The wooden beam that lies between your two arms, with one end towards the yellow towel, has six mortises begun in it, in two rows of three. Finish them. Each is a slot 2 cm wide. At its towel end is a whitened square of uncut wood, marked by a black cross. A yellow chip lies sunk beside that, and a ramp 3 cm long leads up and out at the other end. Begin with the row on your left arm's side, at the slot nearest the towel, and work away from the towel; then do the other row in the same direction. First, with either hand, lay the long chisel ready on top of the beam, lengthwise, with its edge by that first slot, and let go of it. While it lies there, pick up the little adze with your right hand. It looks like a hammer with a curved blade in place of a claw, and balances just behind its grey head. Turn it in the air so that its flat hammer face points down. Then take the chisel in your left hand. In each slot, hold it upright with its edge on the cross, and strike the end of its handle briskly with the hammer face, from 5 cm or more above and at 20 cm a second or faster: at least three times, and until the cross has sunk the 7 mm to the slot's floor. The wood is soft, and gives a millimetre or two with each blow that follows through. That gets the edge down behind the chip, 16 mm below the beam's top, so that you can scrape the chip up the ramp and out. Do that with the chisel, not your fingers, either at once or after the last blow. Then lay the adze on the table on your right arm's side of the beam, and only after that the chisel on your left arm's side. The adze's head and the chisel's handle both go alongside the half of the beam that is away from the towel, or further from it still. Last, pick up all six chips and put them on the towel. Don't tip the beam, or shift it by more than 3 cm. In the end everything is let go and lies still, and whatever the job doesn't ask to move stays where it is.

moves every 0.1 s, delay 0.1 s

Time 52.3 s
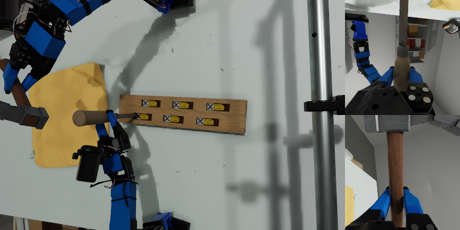C568 R380584262438499421524595480016 L400629253472501596596496528029

R499502500
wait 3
L504494501502501501490
L508487502505503501490
L506490501504502501490
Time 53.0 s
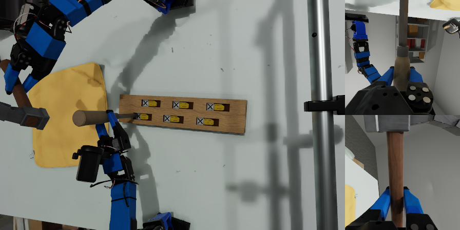C568 R380584262438499421524595480016 L400629253472501596596496528029

L505492500503502501490
L504492500503501501490
L504492501503501501490
L504492501503501501490
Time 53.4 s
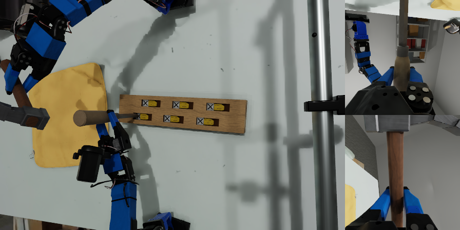C568 R380584262438499421524595480016 L401629253473502596596496527029

L503492500503501501490
L501494500
L500494499
L500495499
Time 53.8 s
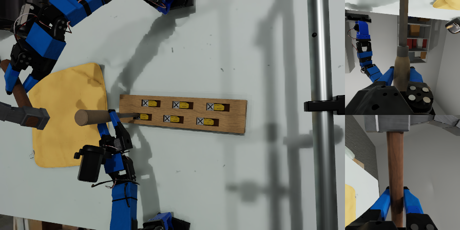C568 R380584262438499421524595480016 L402629253474501597596496526029

L500496500
hold
L499498500
L501502500498500499490
L502506500495501498490
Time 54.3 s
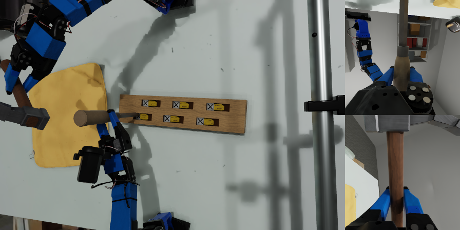C568 R380584262438500421524595480016 L402628253474501597596496526029

L508505502495503499490
L513502503497505499490
L516498502498505499490
L515495501498505500490
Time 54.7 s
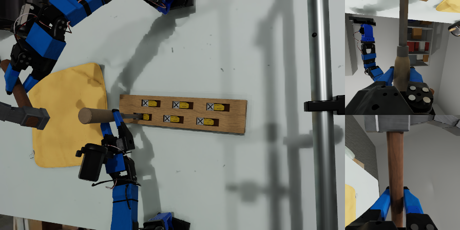C568 R380584262438499421524595480016 L406629253478506597598496522029

L515493500499505500490
L515494500499505499490
L515494500500505500490
L513494500500505500490
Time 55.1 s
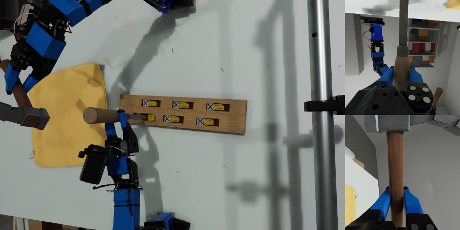C568 R380584262438500421524595480016 L411626253484506599599496516029

L508489497502503500490
L503485495503501500490
L512489496502504500490
L522495498501508500490
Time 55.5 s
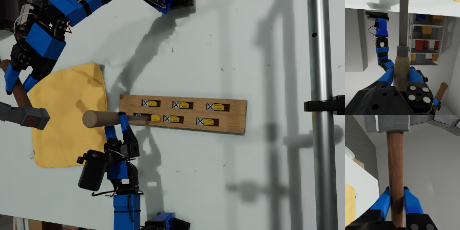C568 R380584262438500421524595480016 L415621252488503599599496512029

L516499499500506500490
L511502499499504500490
L514503499499505500490
L516502499500506500490
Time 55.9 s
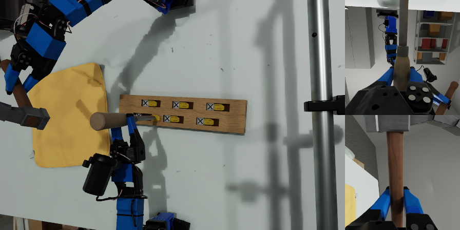C568 R380584262438500421524595480016 L422620251497502600600496503029

L509501500500503500490
L506502500500502500490
L507503500500503500490
L508504500
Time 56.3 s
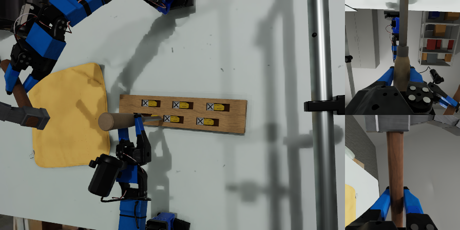C568 R380584262438500421524595480016 L426621251501502600600496499029

L507504500500503500490
L508504500
L508505500500503500490
L505505500
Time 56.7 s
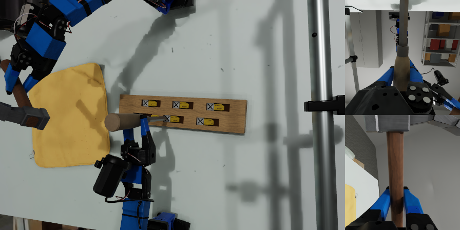C568 R380584262438500421524595480016 L428622251505501600600496495029

L502503500
L501502500
L501502501
L501502501
L501502500
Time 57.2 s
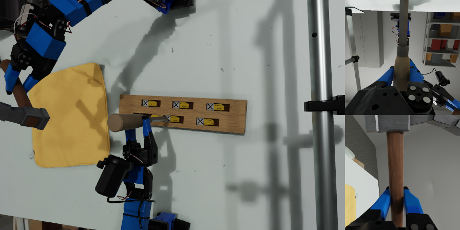C568 R380584262438500421524595480016 L429623251505501600600496495029

L501502500
L501502501
hold
hold
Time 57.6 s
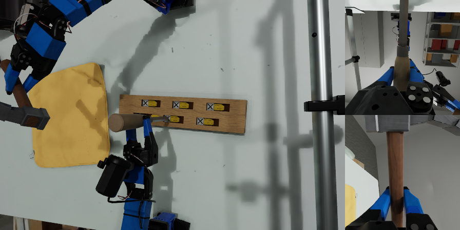C568 R380584262438500421524595480016 L429623251506502600600496494029

hold
hold
R511497496499496500490 L497503500500499501490
R522495492499492499490 L494505500500498501490
R527494490499490499490 L492508499499497500490
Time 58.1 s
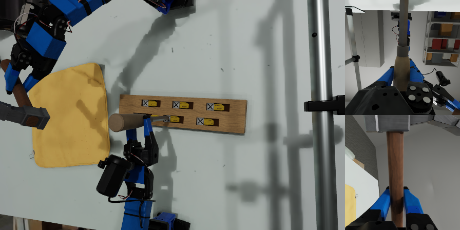C568 R383583261441499419525595480016 L429623251506500600600496494029

R529495489499489499490 L491510499499497500490
R527495490499490499490 L489508500499496500490
R525494492500491499490 L490506500499496501490
R518496494500493499490 L492504500
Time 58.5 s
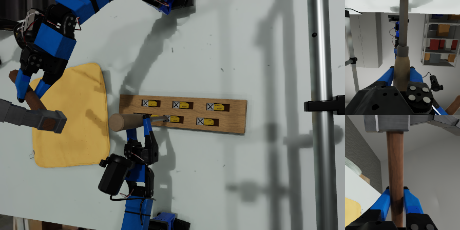C568 R392582257451499413529594483016 L427626251503501600600496497029

R514496495499495500490 L494505500498498500490
R513499494500495499490 L496506500
R513498495500495499490 L497506500
R511498495500496500490 L496505500498499500490
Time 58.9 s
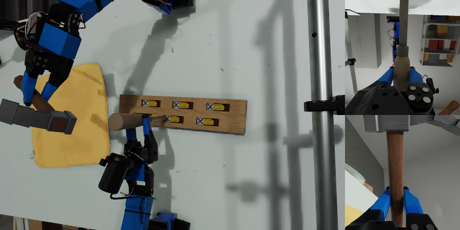C568 R398580255457498410530594484016 L426627251502502600600496498029

R509499495500496500490 L496504499
R507500496501497499490 L496505499497499501490
R505502497 L497508500496499500490
R503502497 L497511500496499500490
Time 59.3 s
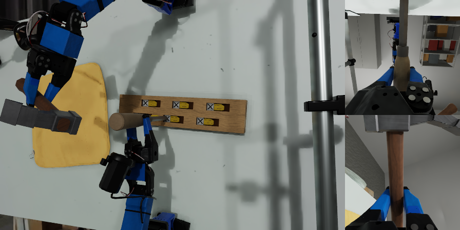C568 R401579254460498408531594485016 L426627251502502600600496498029

R502502497 L496511499495499500490
R501502498 L496510499495499500490
R502501498 L497510500496499500490
R502501498 L497510500496499500490
R501502498 L496509500496499500490
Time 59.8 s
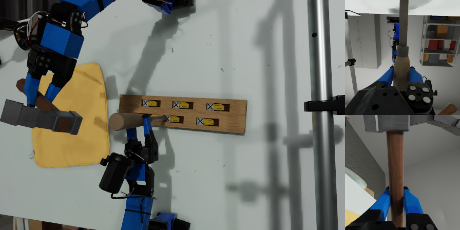C568 R401579254461499408531594485016 L426627251502502600600496498029

L496509499496499500490
L497508500496499500490
L497505500
L497504500
L498503500
L498503500
L498503500
L498503500
L499502500
L499502500
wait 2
R499515499503501507490
R498530499506502514490
R499538499509502518490
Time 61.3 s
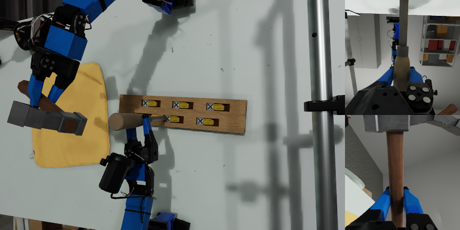C568 R401586253461499408523597489016 L426627251502502600600496498029

R501535500508501519490
R502532498506500519490
R502533494507500518490
R501506500501500502490
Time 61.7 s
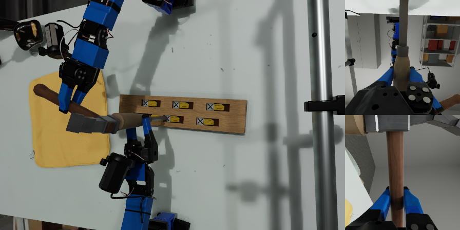C568 R402596252462495408498600496016 L426628251502502600600496498029

R498489505499500486490
R497477505497500482490
R497463505491501484490
R497462503490500484490
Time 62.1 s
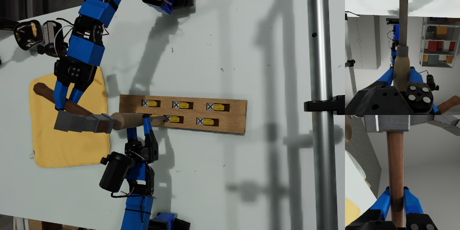C568 R402589253462500408518598492016 L426628251502503600600496498029

R498466501492500483490
R499494501498500499490
R499522501504502515490
R499540499510502518490
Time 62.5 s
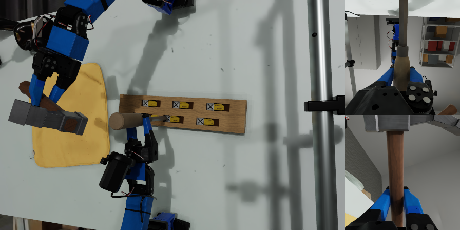C568 R402586253462498408522597488016 L426628251501503600600496499029

R500539499509501518490
R502531498506500519490
R502531494507500519490
R500506500502500502490
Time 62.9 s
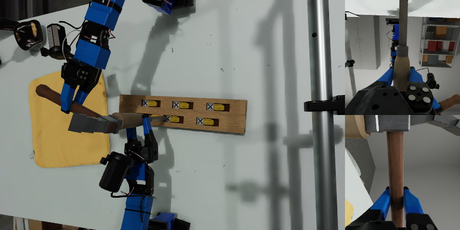C568 R402596252462491408493600493016 L426628251501503600600496499029

R497490506500501486490
R496479505497501482490
R496465505491501483490
R497461504490500484490
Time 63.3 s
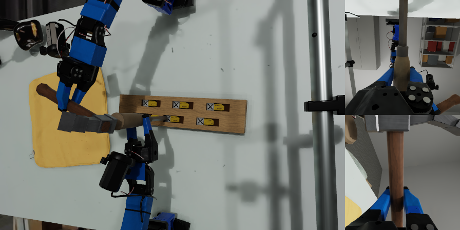C568 R402591253462500408519598492016 L426629251501503600600496499029

R498465502492500484490
R499495500498500499490
R499522501503501515490
R500540499510502518490
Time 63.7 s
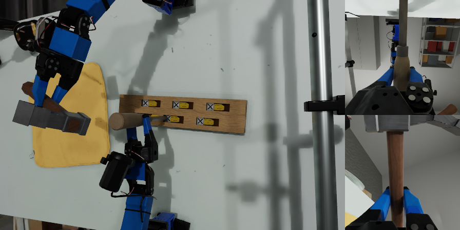C568 R402588253462497408522597488016 L426629251501503600600496499029

R501538499509501518490
R502530498506500519490
R501532494507500518490
R499508500502501502490
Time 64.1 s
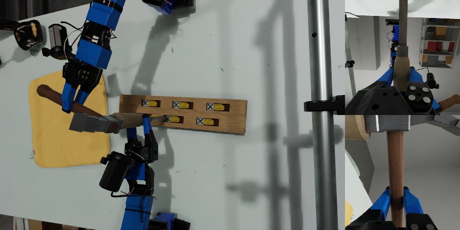C568 R403596252463489408493599491016 L425629251501504600600496499029

R496492506501501486490
R496479505497501482490
R496468504493501483490
R497461504490500484490
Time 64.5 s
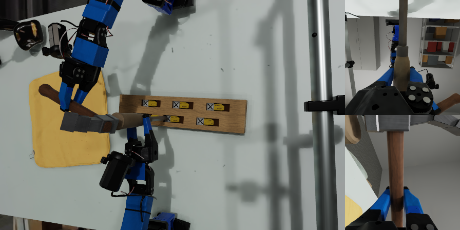C568 R402592253462500408519598492016 L425629251501504600600496499029

R498465502491500484490
R499480501495500491490
R499493501
R498502500
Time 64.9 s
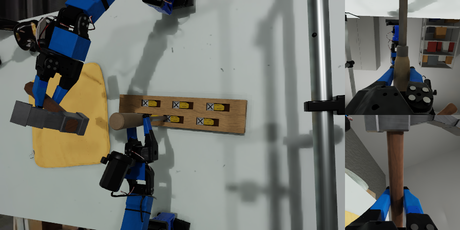C568 R401583253462498408533593484016 L425629251501504600600496499029

hold
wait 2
R498514501504501508490 L500502500
R498527501507502516490 L500505500
R500534500508501519490 L501504500
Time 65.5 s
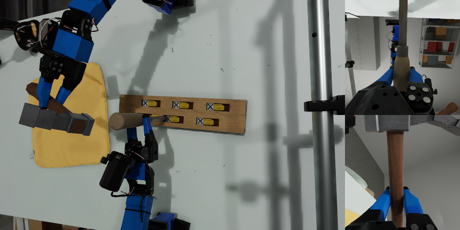C568 R401590253462500408523597490016 L425629251501503600600496499029

R502533500507501519490 L500503500
R503531497507500519490 L500503500
R503532493507500518490 L501503500
R500508499503500505490 L501503500
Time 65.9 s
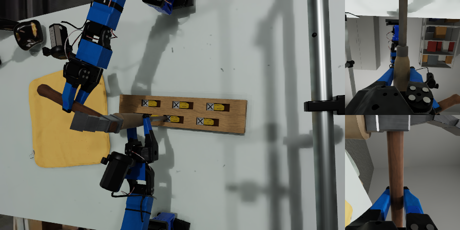C568 R402598253462493408497600493016 L425629251501503600600496499029

R496493505503501489490 L501503500
R496480505499501484490
R497468504493500484490
R497460504489500484490
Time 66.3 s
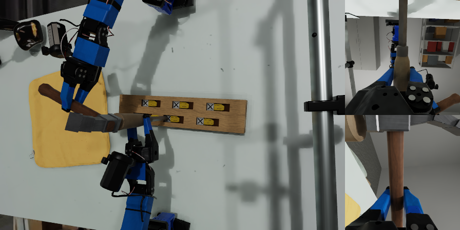C568 R402596253462502408512599497016 L425629251501503600600496499029

R498463502491500483490
R498494500499500499490
R499521500504501515490
R500539499509501518490
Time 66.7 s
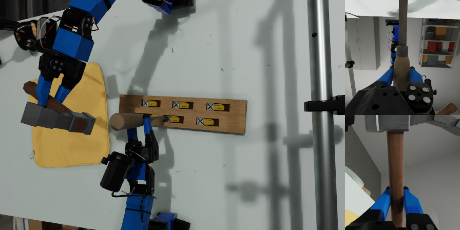C568 R402587253462497408521597488016 L425629251501503600600496499029

R501538499508501518490
R503530497506500519490
R503531493507499518490
R500511498504500502490
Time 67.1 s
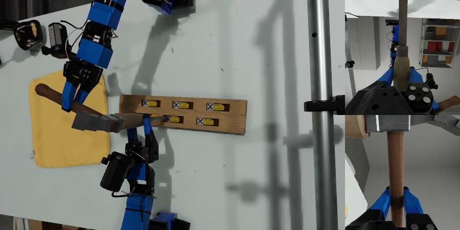C568 R403596253463486408489599490016 L425629251501503600600496499029

R496496504503500485490
R497497503503501489490
R498487501498500493490
R498478502495500489490
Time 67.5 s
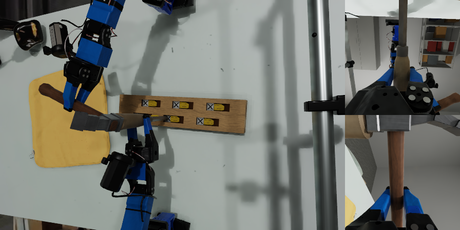C568 R402599253462502408507600499016 L425629251501503600600496499029

R498474503493500490490
R498485502496501495490
R498489501497500496490
R498489500498500495490
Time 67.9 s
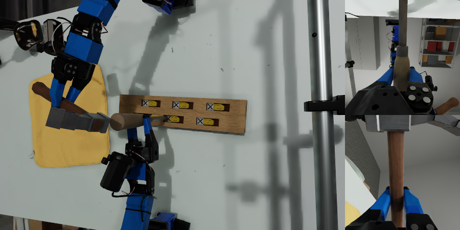C568 R402592253461499408517598492016 L425629251501503600600496499029

R498487501497500496490
R499489501497500496490
R499492500498500496490
R499491501498500497490
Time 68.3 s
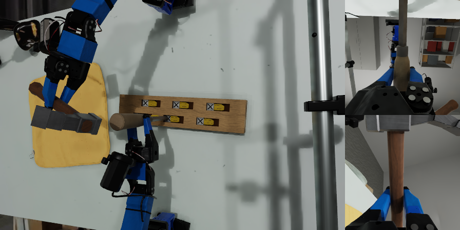C568 R401587253461500408525596489016 L425629251501503600600496499029

R499490501498500497490
R499491500497500497490
R499495500
R499498500
